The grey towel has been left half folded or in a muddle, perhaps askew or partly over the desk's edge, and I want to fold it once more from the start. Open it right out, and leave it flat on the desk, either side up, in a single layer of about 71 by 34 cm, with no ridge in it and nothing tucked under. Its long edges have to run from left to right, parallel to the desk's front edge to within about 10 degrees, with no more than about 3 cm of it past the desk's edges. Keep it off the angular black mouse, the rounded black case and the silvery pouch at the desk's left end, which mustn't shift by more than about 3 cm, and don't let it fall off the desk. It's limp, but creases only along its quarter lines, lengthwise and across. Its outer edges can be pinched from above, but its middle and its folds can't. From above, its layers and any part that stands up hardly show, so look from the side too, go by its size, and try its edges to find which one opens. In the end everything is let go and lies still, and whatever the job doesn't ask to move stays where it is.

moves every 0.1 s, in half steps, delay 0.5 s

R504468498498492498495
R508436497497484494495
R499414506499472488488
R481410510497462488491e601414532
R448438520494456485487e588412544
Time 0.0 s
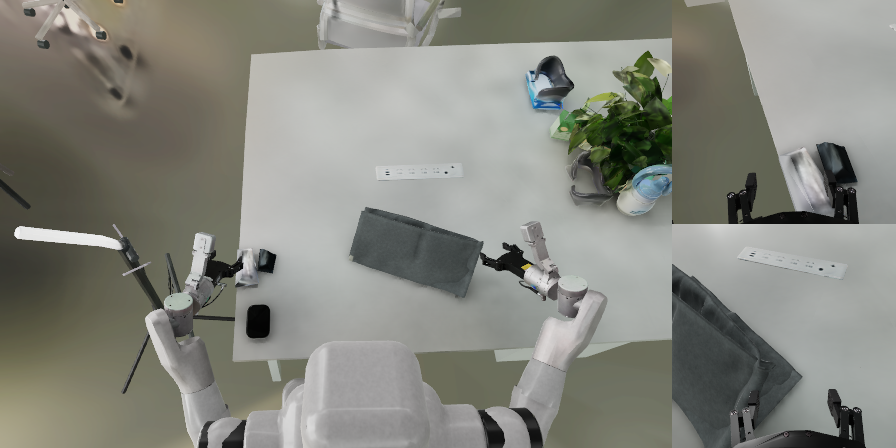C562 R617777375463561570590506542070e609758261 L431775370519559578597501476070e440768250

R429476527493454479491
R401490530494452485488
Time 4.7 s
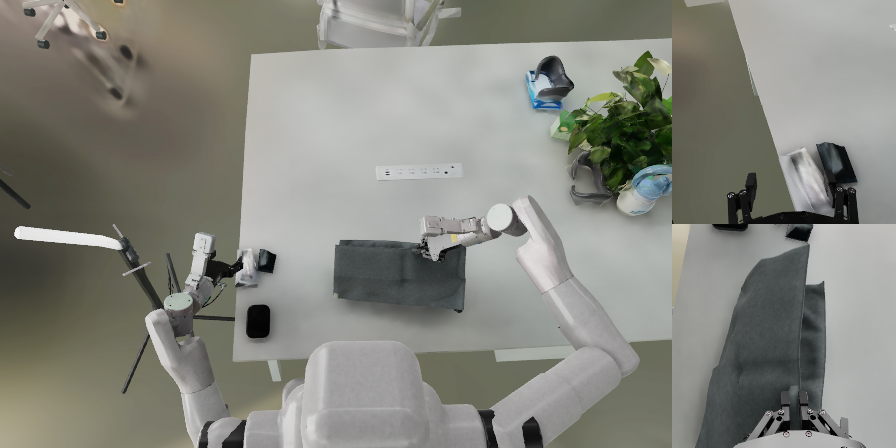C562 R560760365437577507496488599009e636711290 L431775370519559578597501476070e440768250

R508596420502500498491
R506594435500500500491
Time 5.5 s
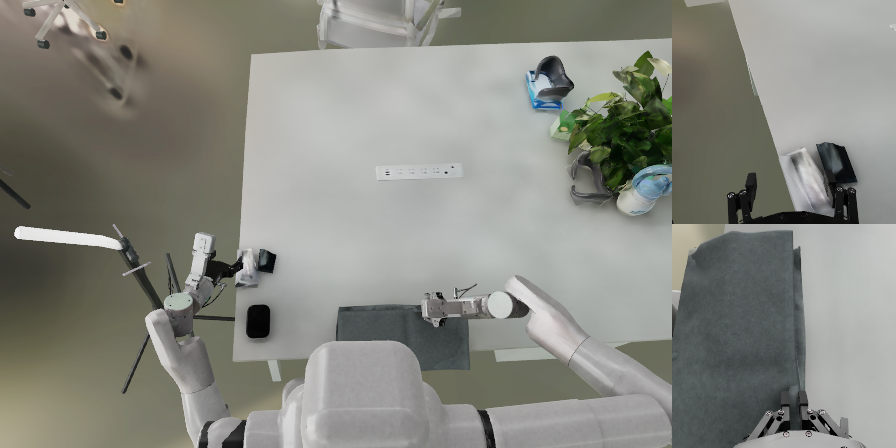C562 R562786334437576517496475597009e646700266 L431775370519559578597501476070e440768250

R501522490498500500517
R501516488498500498514
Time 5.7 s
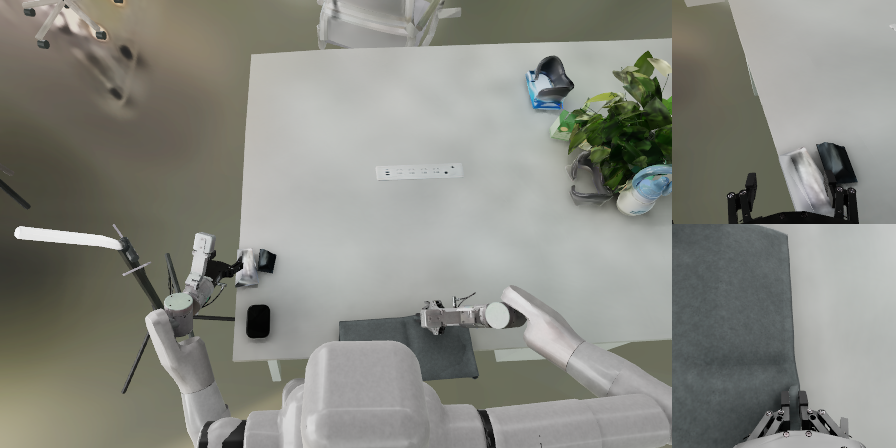C562 R563791331438576517496475597009e646701266 L431775370519559578597501476070e440768250

R502516486496500499505
R502516484
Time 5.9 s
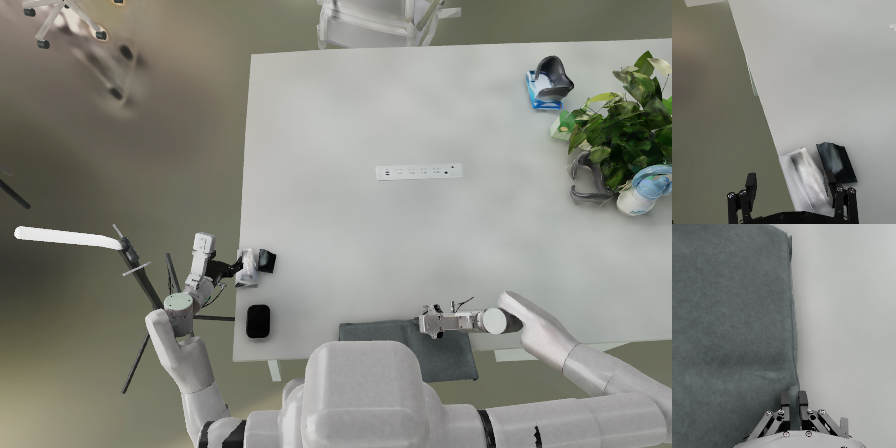C562 R563797330438576518496474596009e645703267 L431775370519559578597501476070e440768250

R504516483
R504516485
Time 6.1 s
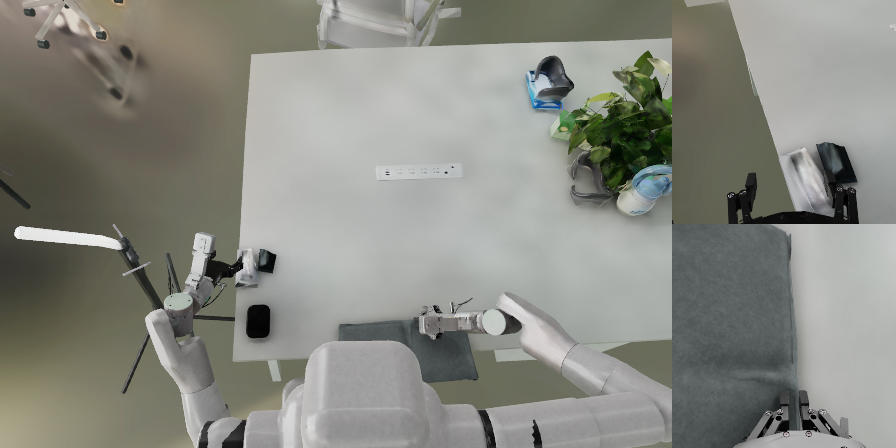C562 R562798330437575519496473596015e645704267 L431775370519559578597501476070e440768250

R504516485
R504516485
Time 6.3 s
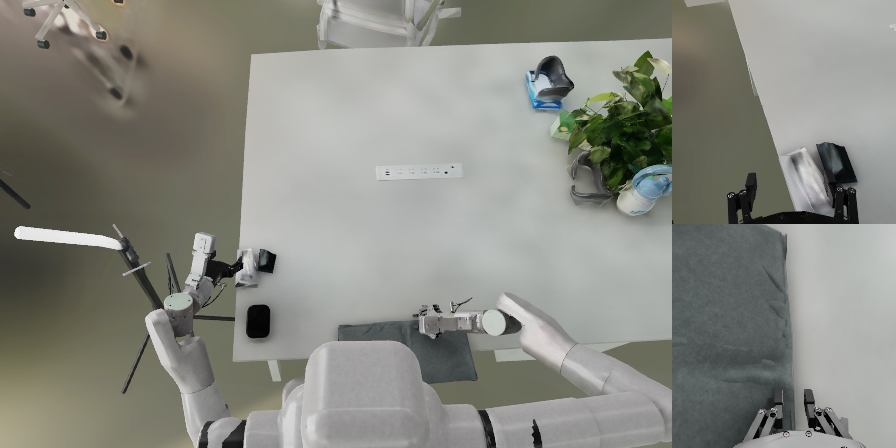C562 R562798331437575520496472596022e645704267 L431775370519559578597501476070e440768250

R504516485
R504516485
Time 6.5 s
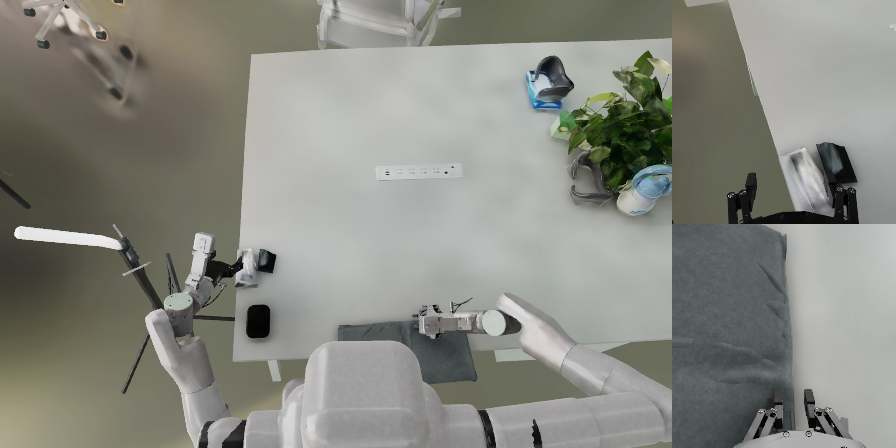C562 R562799331437575520496472596022e645704267 L431775370519559578597501476070e440768250

R504516485
R504516485
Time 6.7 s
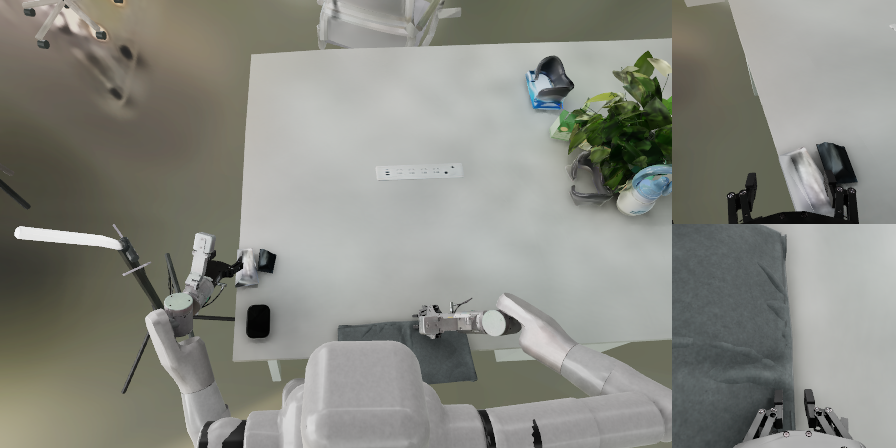C562 R562799331437575520496472596022e645704267 L431775370519559578597501476070e440768250

R504516485
R504516485
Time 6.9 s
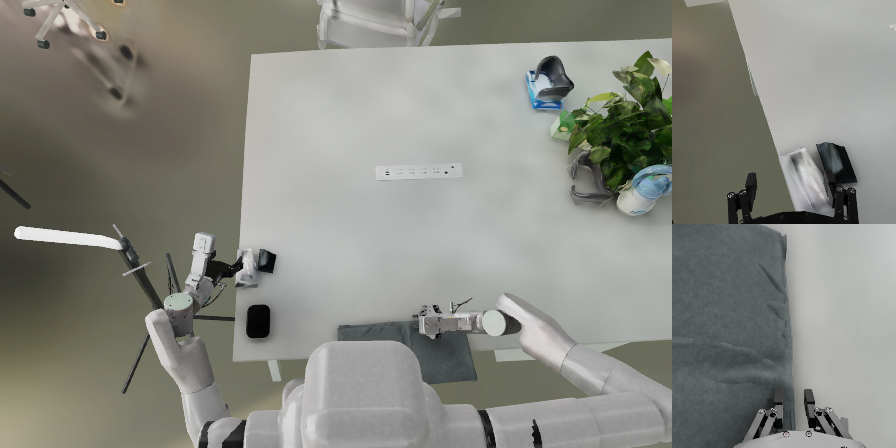C562 R562799331437575520496472596022e645704267 L431775370519559578597501476070e440768250

R504516485
R504516485
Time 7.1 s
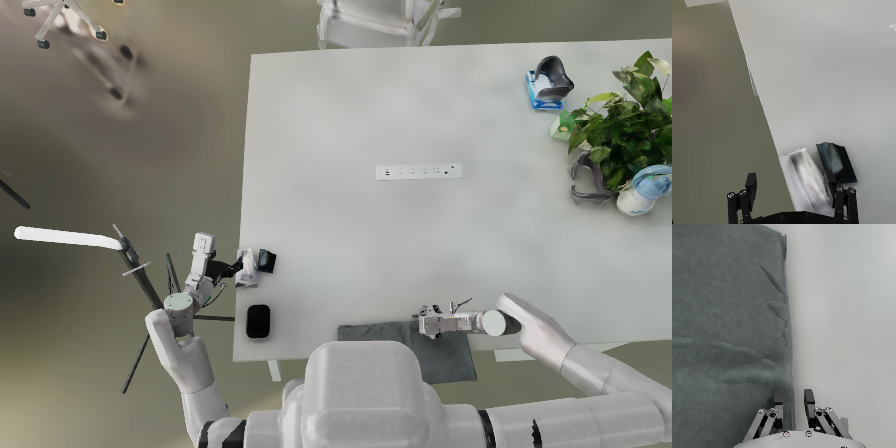C562 R562799331437575520496472596022e645704267 L431775370519559578597501476070e440768250

R504516485
R504516485
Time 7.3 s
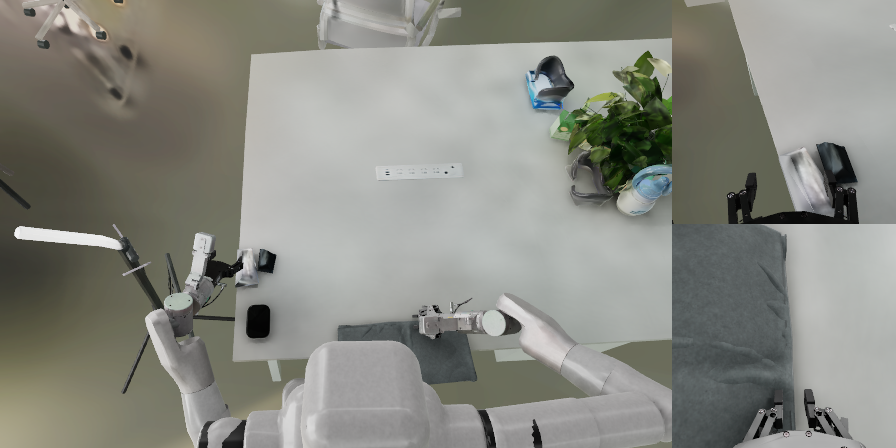C562 R562799331437575520496472596022e645704267 L431775370519559578597501476070e440768250

R504516485
R504516485
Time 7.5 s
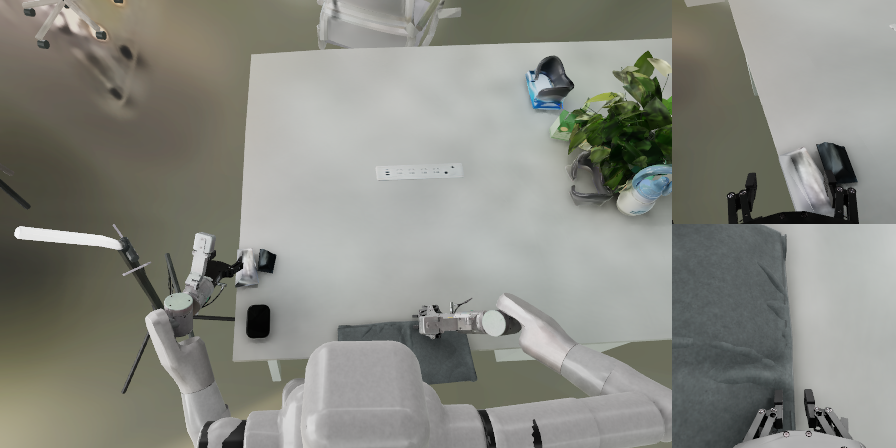C562 R562799331437575519496472596022e645704267 L431775370519559578597501476070e440768250

R504516487
R504516487
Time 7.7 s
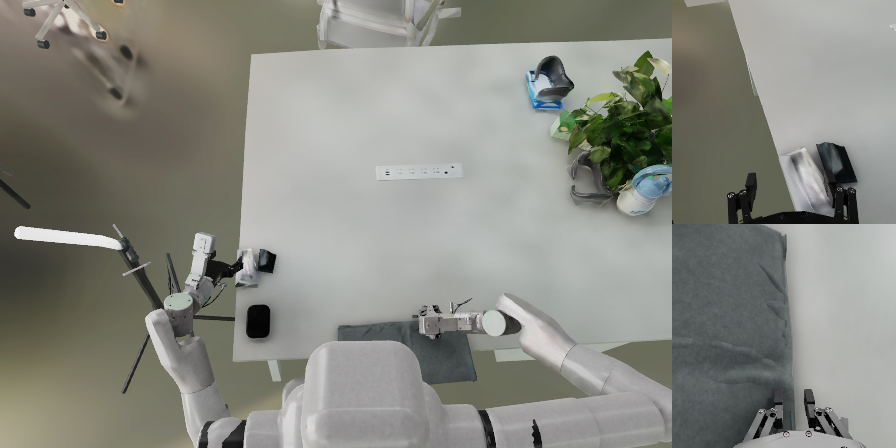C562 R562799331437575519496472596022e645704267 L431775370519559578597501476070e440768250

R504514485
R504514485496500497478
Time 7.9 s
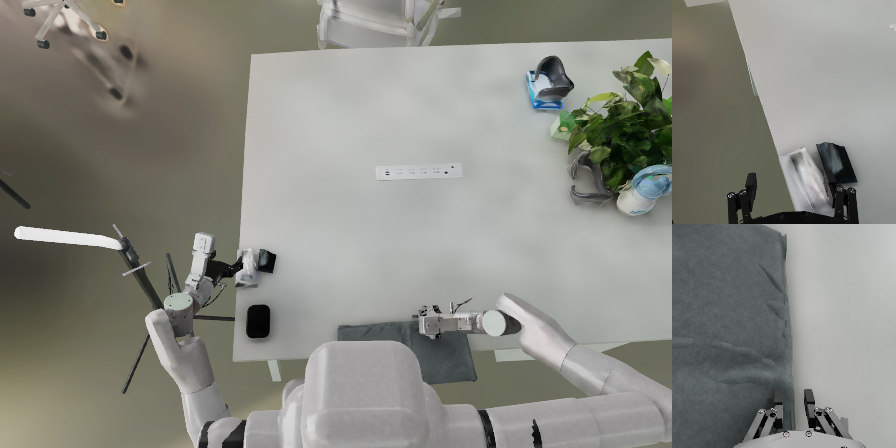C562 R562799330437575519496472596022e645704267 L431775370519559578597501476070e440768250

R504514487496500497478
R505512491498500496488
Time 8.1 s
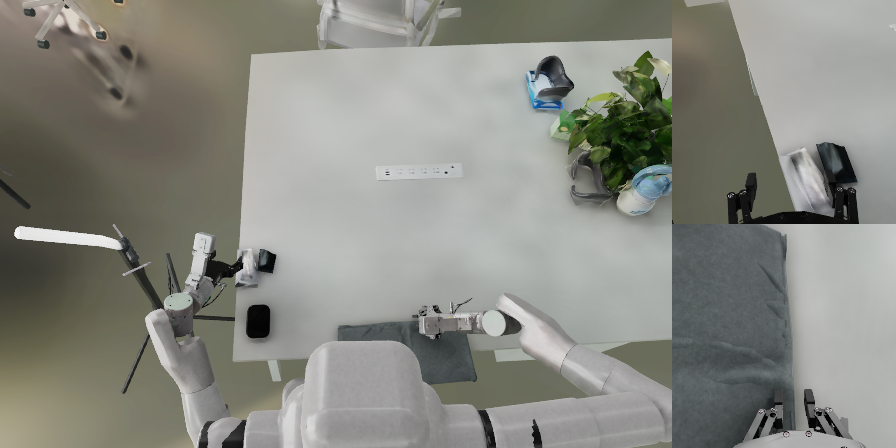C562 R562799330437575519496472596022e645704267 L431775370519559578597501476070e440768250

R507512493498500496492
R507512493498500498492
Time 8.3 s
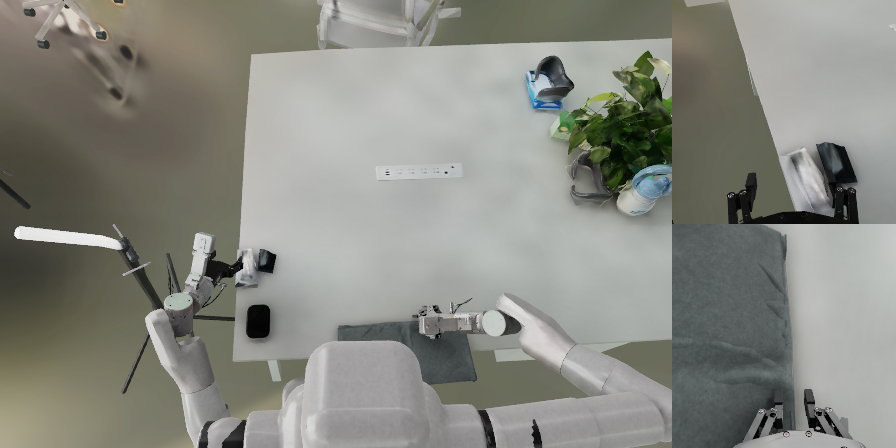C562 R562799330437575519496472596022e645704267 L431775370519559578597501476070e440768250

R507512493496500499492
R507512493
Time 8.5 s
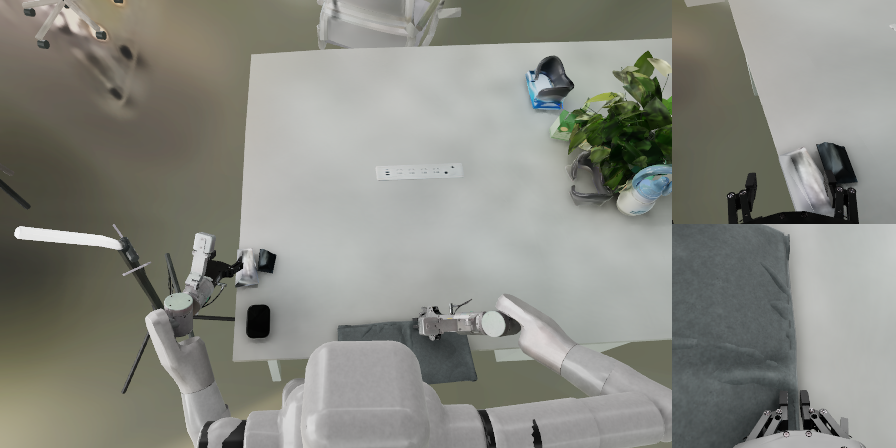C562 R562799330437575519496473596011e645704267 L431775370519559578597501476070e440768250

R507512493
R507512493
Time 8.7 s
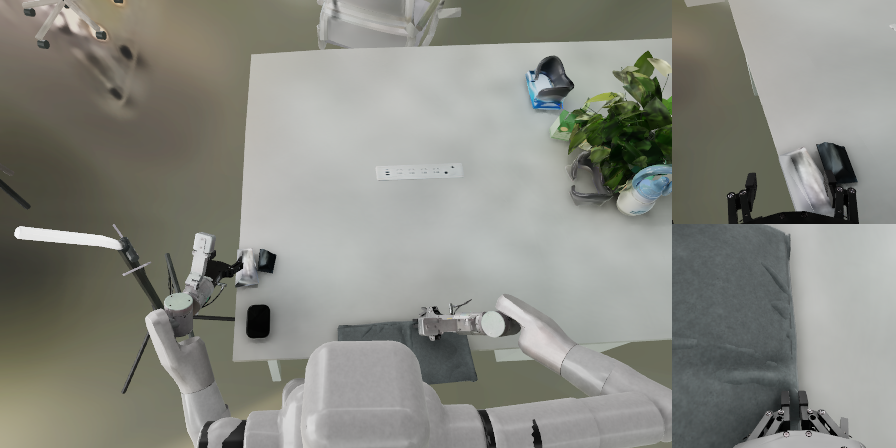C562 R562799330437575519496473596009e645704267 L431775370519559578597501476070e440768250

R505512493
R505512493
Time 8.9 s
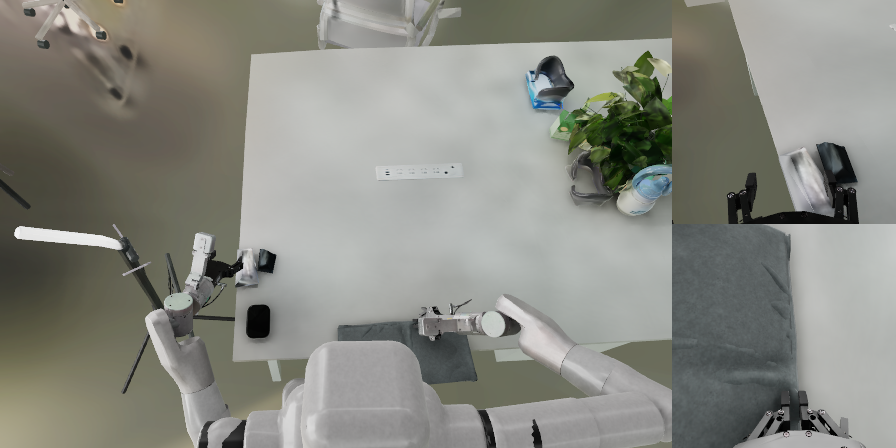C562 R562799330437575519496473596009e645704267 L431775370519559578597501476070e440768250

R507512493
R507510493
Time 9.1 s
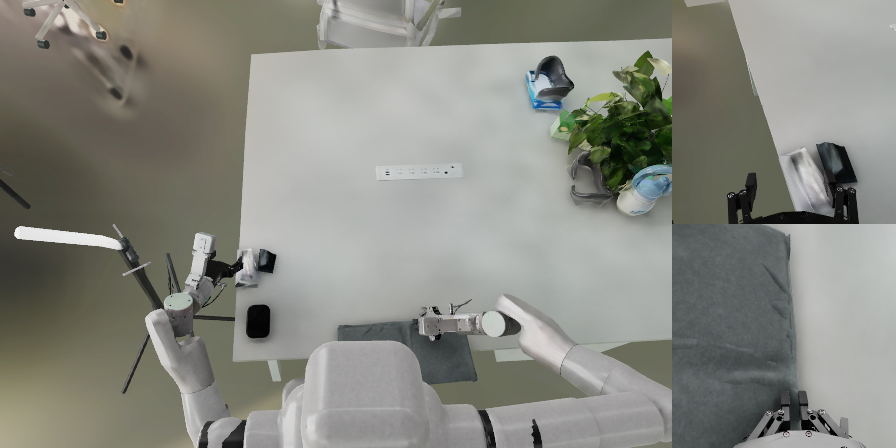C562 R562799330436575519496473596009e645704267 L431775370519559578597501476070e440768250

R505510493
R505512493
R507512493
R507510493
R505510493
R505510493
R506504503495500495492
R506496513493500495492
R503490540491500495492
R502486562489500495492
R498484585488502497492
R496486595486502500492
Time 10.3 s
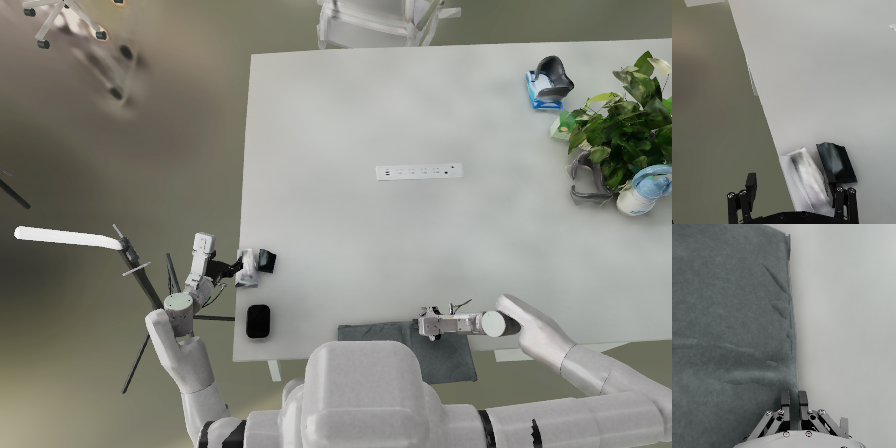C562 R562799329437575518496474596009e645704267 L431775370519559578597501476070e440768250

R492480600486502500492
R490472596486500500492
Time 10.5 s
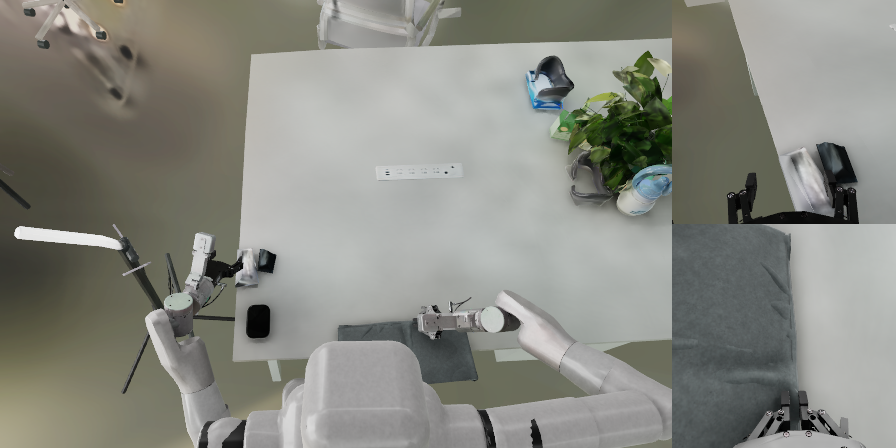C562 R562799330438577515495477597009e645706269 L431775370519559578597501476070e440768250

R490458596488500499492
R490448596488502501492
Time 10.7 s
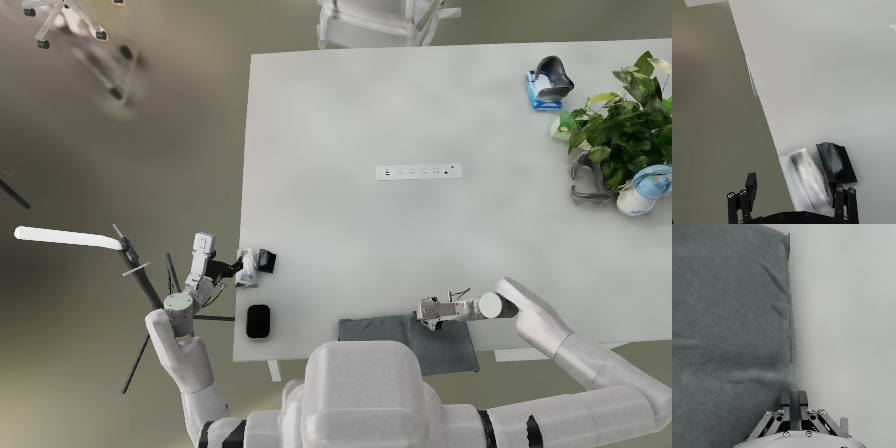C562 R562797336439579510495483598009e643709272 L431775370519559578597501476070e440768250

R489436590488502501492
R488430584488500499492
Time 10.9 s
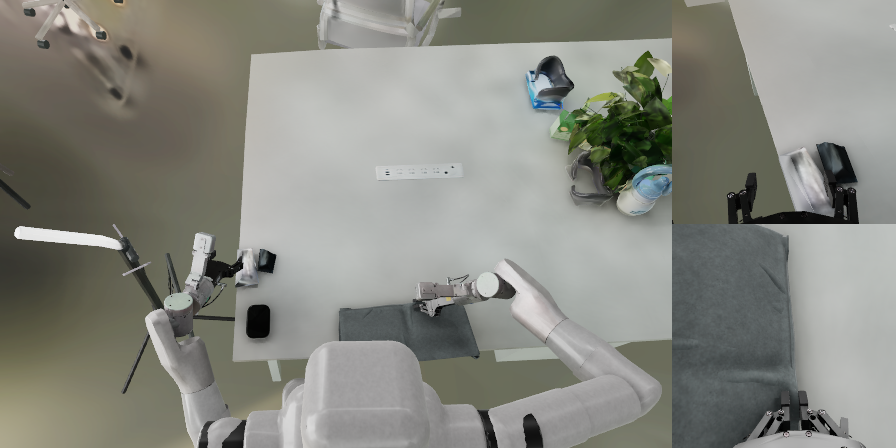C562 R563796345440579505495489599009e640714278 L431775370519559578597501476070e440768250

R488442568492500499492
R490456552494502501492
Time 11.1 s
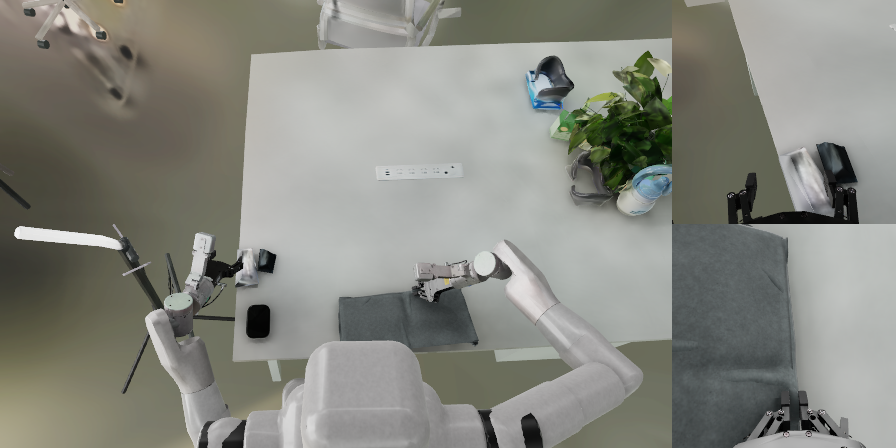C562 R562794353440580500495496600009e636717286 L431775370519559578597501476070e440768250

R495480525
R495492511e494486513
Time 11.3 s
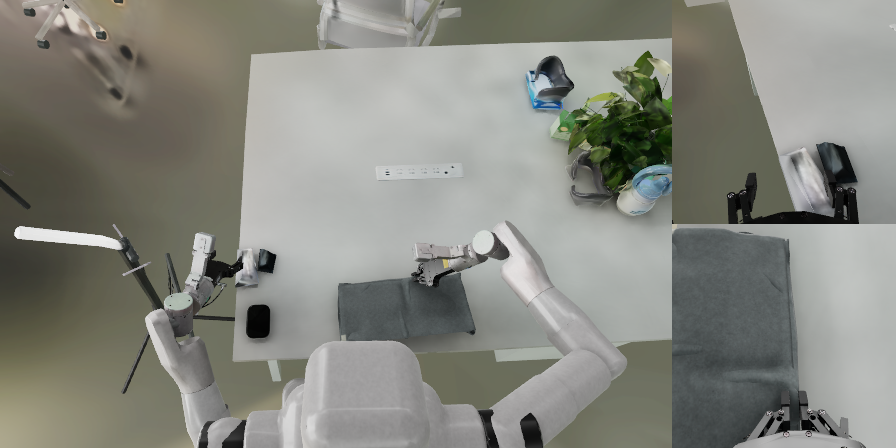C562 R562789362440580496495501600009e632719293 L431775370519559578597501476070e440768250

R498500500e499488506
R502500504
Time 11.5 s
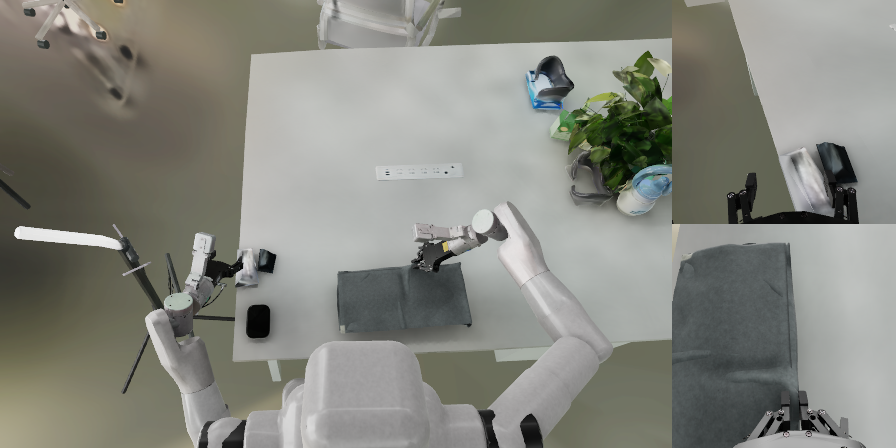C562 R562784367440580493495506600009e628718299 L431775370519559578597501476070e440768250

R502500504
hold
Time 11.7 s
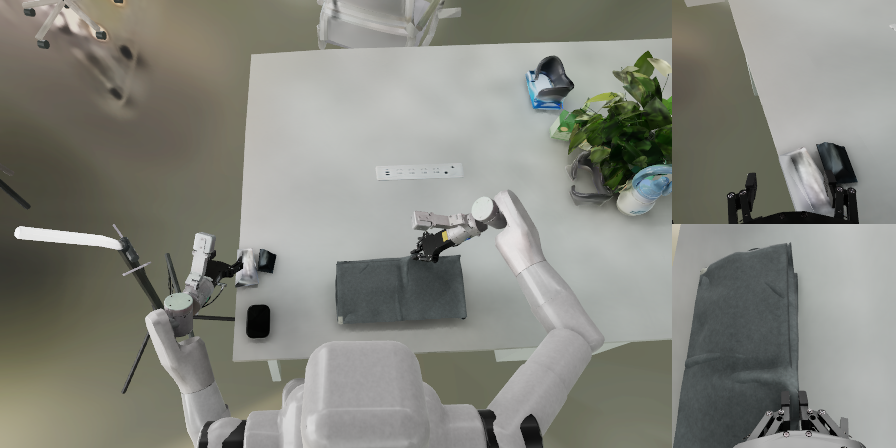C562 R561779373440579491496508600009e625717304 L431775370519559578597501476070e440768250

hold
hold
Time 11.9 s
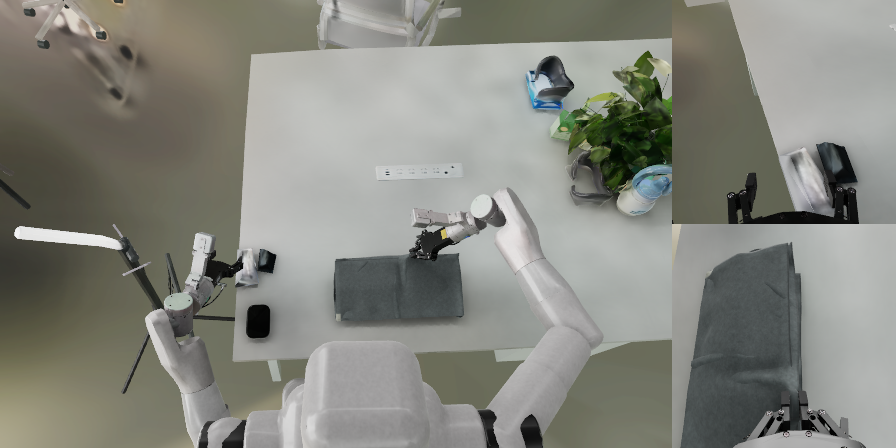C562 R560779373439579491496508600009e624716305 L431775370519559578597501476070e440768250

hold
hold
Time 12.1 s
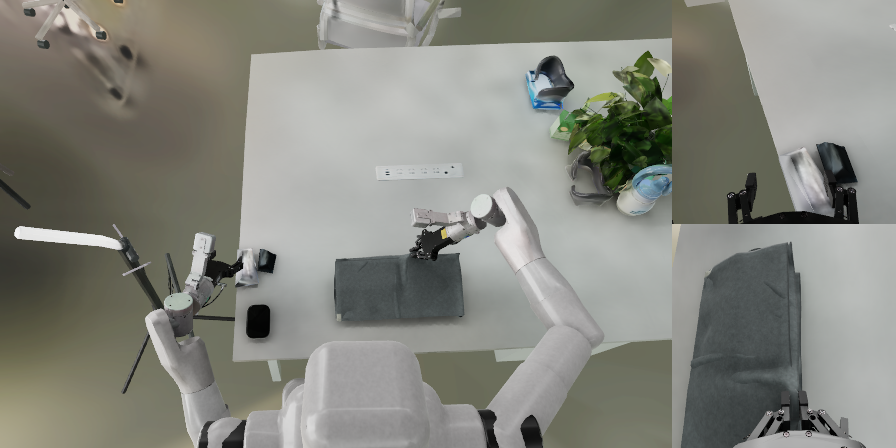C562 R560779373440579491496508600009e624716305 L431775370519559578597501476070e440768250

hold
R499474512502498500492
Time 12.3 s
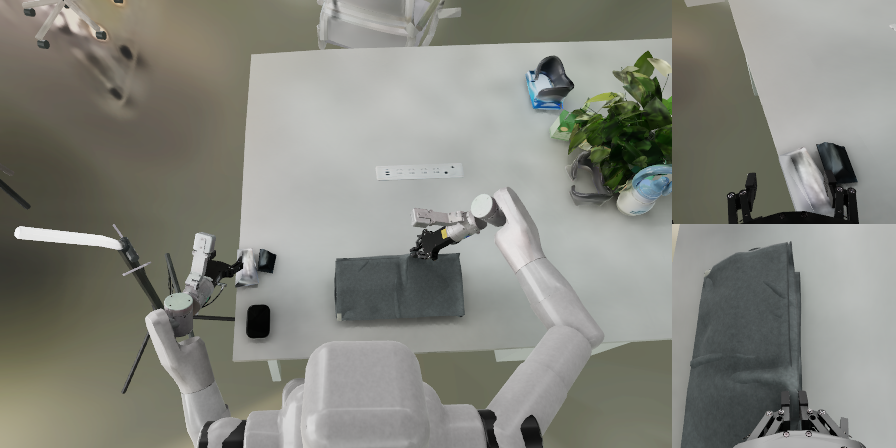C562 R560779374440579491496508600009e624716305 L431775370519559578597501476070e440768250

R499448526504498500492
R497422539506500501492
R497408543508500503492
R502398532518500502492
R502394520528500501492
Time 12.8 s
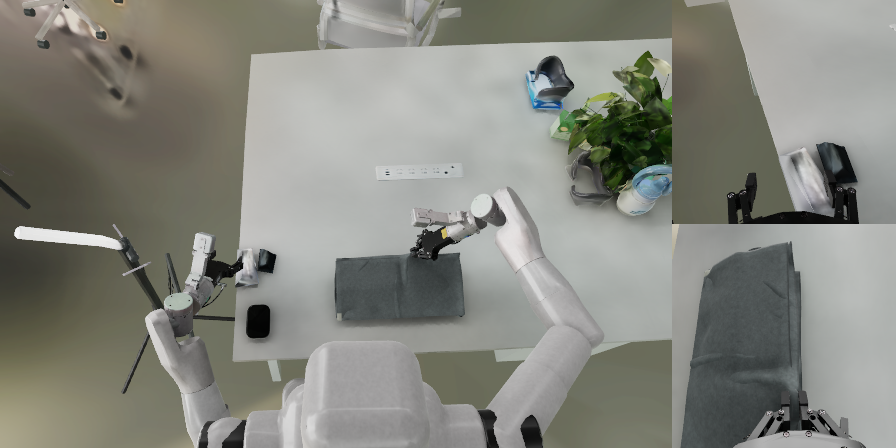C562 R560778374440579491496508600009e624715305 L431775370519559578597501476070e440768250

R505408477534500502492
R507424445540500501492e582464399
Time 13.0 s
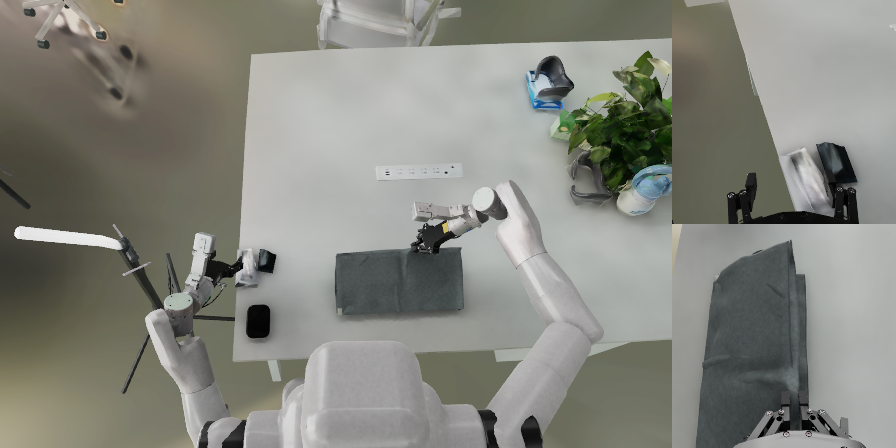C562 R560772377440579491495507600009e623713307 L431775370519559578597501476070e440768250

R513466410540500501492e585470371
R517498393538502501492
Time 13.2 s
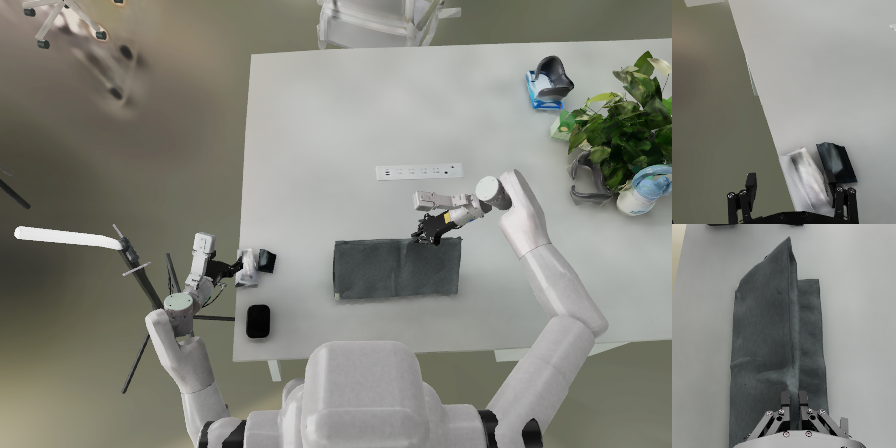C562 R560763380439579494495503600009e624707308 L431775370519559578597501476070e440768250

R516532387524500501492
R515552391516500500492
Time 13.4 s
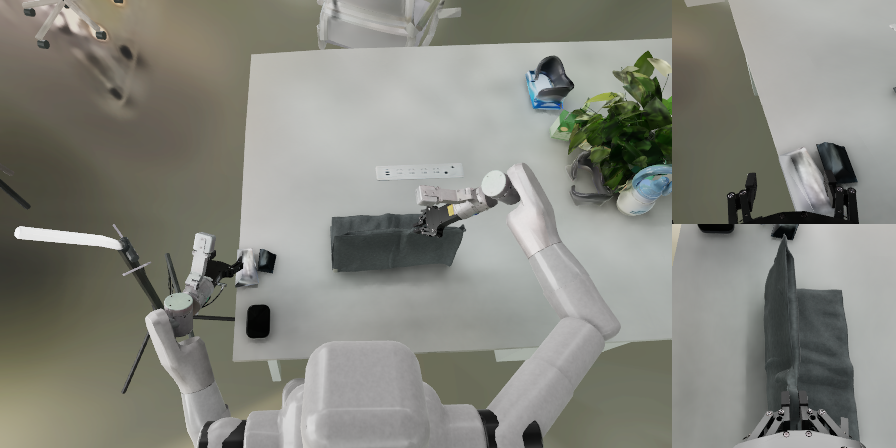C562 R559753381438579503495492600009e628703305 L431775370519559578597501476070e440768250

R512550418510502499492
R508540437504500498492
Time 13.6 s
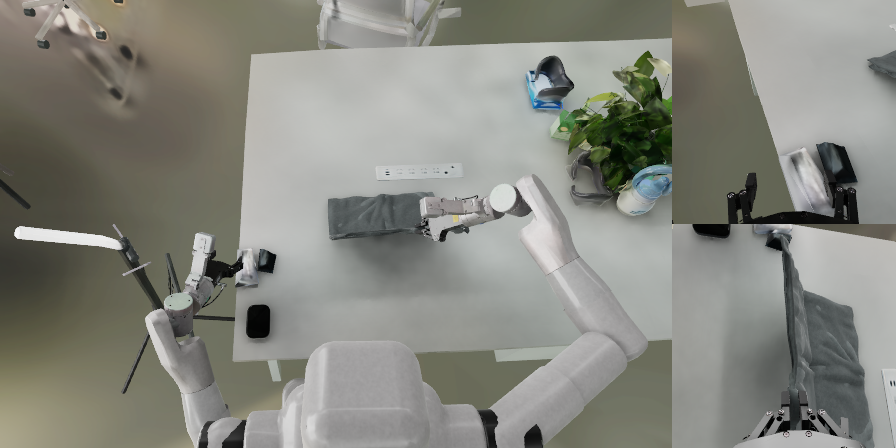C562 R559746375438577515495476597009e635700294 L431775370519559578597501476070e440768250

R506520469
R502510486
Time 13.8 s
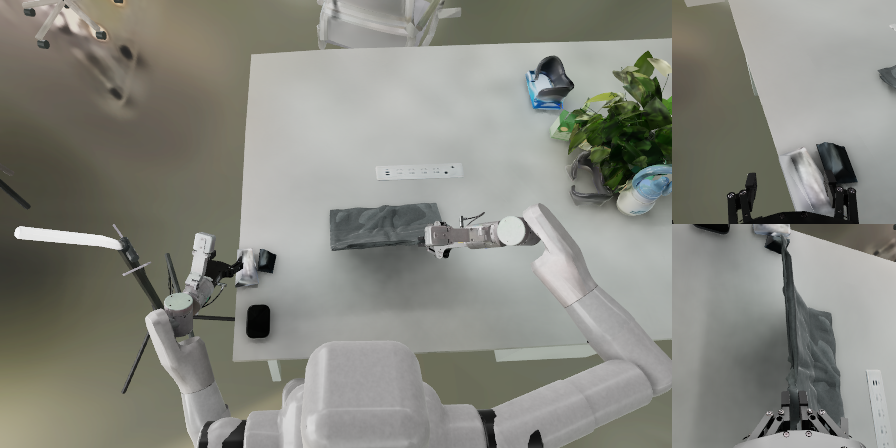C562 R560747365437573526495463593009e642698281 L431775370519559578597501476070e440768250

R502502498
hold
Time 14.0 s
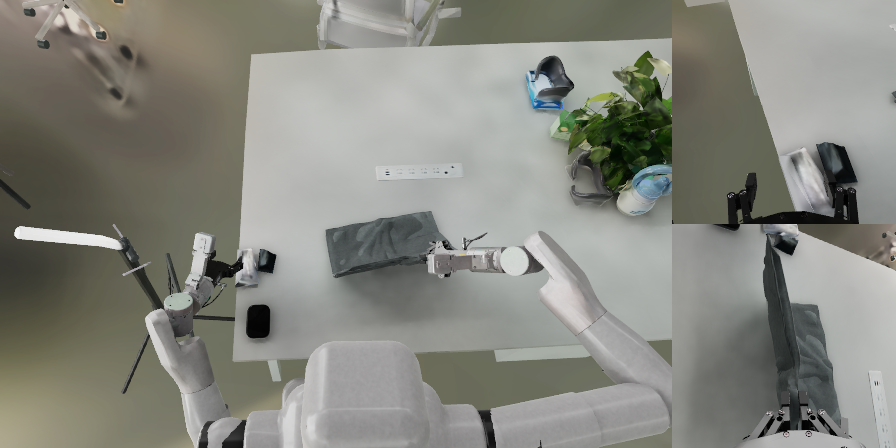C562 R561751356437571530495457590009e645696271 L431775370519559578597501476070e440768250

hold
hold
